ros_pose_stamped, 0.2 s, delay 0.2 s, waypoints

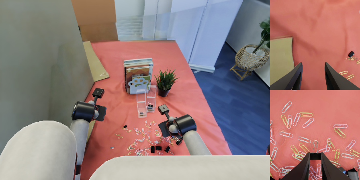R 412 -92 46, 40 17 -90, 39 -92 -1, 17. L 459 232 124, 53 -15 -84, -26 -96 0, 35. Base. Camera 65 61 693, 70 0 -71, 0 -100 0
right_pose: {position: {x: 0.4125, y: -0.0924, z: 0.0455}, orientation: {x: -0.956, y: -0.191, z: -0.220, w: 0.047}}
right_gripper: {position: 0.0169}
left_pose: {position: {x: 0.4593, y: 0.2322, z: 0.1235}, orientation: {x: 0.950, y: -0.126, z: 0.282, w: 0.040}}
left_gripper: {position: 0.0350}
base: {forward: 0.0000, left: 0.0000, turn_left: 0.000}

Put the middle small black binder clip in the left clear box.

right_pose: {position: {x: 0.4465, y: -0.0592, z: 0.0832}, orientation: {x: -0.967, y: -0.151, z: -0.203, w: 0.039}}
right_gripper: {position: 0.0034}
left_pose: {position: {x: 0.4589, y: 0.2325, z: 0.1245}, orientation: {x: 0.949, y: -0.128, z: 0.284, w: 0.039}}
left_gripper: {position: 0.0343}
base: {forward: 0.0000, left: 0.0000, turn_left: -0.002}
